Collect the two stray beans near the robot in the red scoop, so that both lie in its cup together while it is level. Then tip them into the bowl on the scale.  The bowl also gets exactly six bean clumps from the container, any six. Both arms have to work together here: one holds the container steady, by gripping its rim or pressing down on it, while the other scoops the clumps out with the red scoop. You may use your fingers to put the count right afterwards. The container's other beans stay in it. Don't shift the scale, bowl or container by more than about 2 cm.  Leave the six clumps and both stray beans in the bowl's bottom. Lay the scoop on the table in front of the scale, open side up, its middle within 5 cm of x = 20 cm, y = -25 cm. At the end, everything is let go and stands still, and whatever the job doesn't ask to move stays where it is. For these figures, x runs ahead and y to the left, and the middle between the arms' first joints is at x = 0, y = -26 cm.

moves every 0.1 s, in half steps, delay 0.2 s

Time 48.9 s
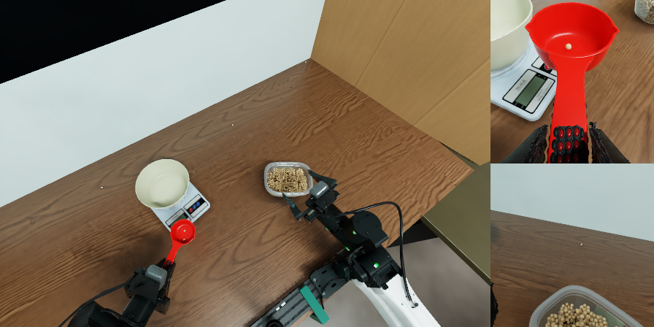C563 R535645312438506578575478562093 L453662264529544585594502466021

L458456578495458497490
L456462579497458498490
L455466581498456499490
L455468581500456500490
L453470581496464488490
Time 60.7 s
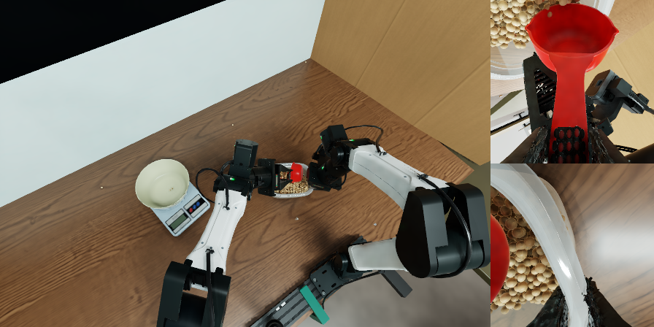C563 R556679322483598503596517480012 L536659323583549528500450587021

L487536465505478528490
L481536471504476529490
L476538474504474529490
L476536474504474527490
L473536475504472534490
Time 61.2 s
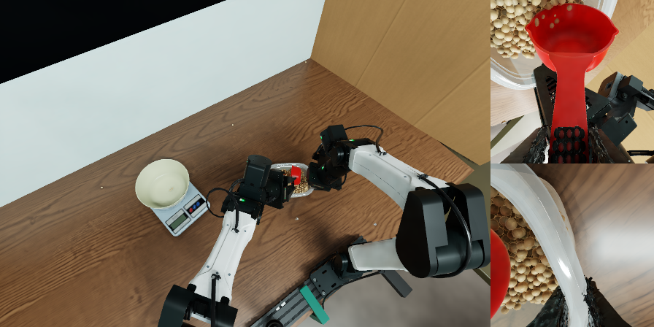C563 R556679322483599503596517480012 L538660317572555543499439580021

L471532478505470539490
L475522481504476534490
L463526483506474538490
L460516485510472543490
L459514489509476537490
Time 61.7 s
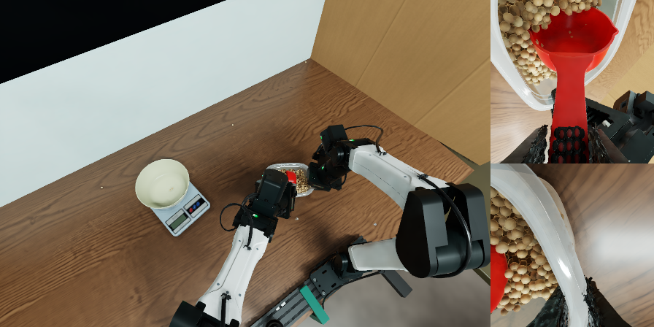C563 R556679322483599503596517480012 L538664314556563554500435576021

L453510495505480528490
L455508496501486520490
L455508496499488516490
L457506495500488514490
L459506497500490514490
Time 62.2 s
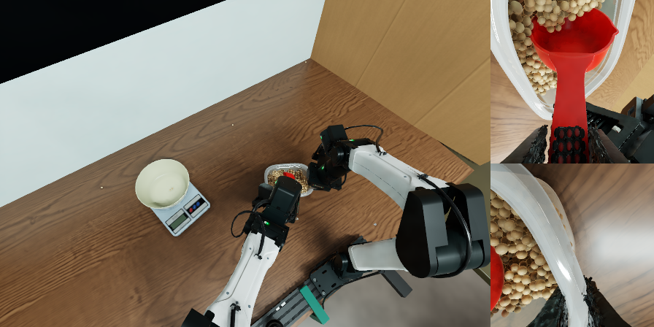C563 R556679322483598503596517480012 L539665312546566559503432574021

L465506498499490512490
L476504500500494507490
L486502500
L487502501
L489502502
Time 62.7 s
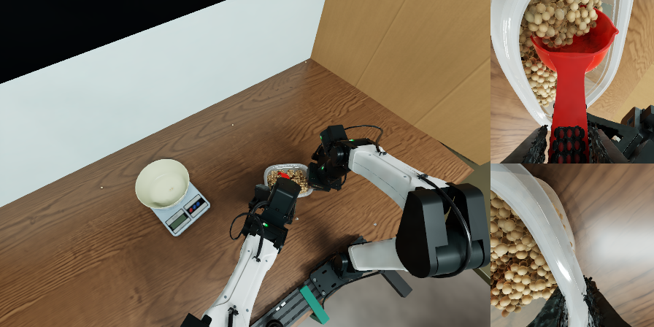C563 R555679322482598502596518481012 L535666312540568561504432573021

L492500502
L494500501
L496500502
L496500502
L496500502
